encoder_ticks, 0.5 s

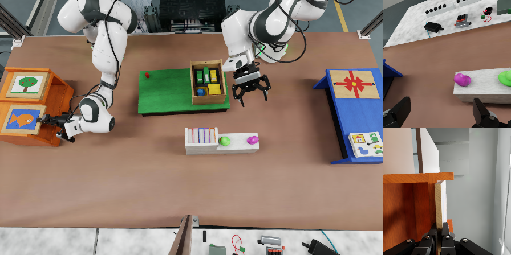R joints -116 -56 121 -119 -44 116 47, 528 -707 194, -5 -100 0, -1 0 100, 9. L joints -10 -11 -31 -136 55 130 -78, 491 289 299, 64 36 -67, 13 -92 -37, 89. Camera 853 32 1049, -32 -1 -95, 0 100 -1
728,1408,3422,692,1547,3368,2578,9,1934,1924,1700,497,2677,3530,1163,89

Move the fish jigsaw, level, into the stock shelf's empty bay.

730,1408,3422,688,1545,3368,2577,0,1924,1846,1727,423,2585,3442,1269,89
